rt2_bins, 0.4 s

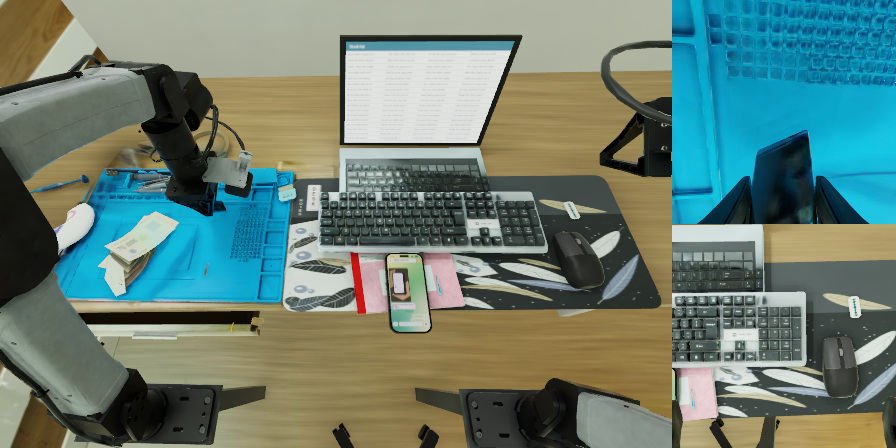R 273 -343 304, 44 -1 -90, 0 -100 1, 98. L 350 256 63, -12 1 -99, -99 -7 12, 32. Camera 55 0 564, 45 2 -89, 1 -100 -1

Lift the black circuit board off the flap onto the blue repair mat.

0 128 128 128 128 128 128 0 126 129 113 128 125 128 190
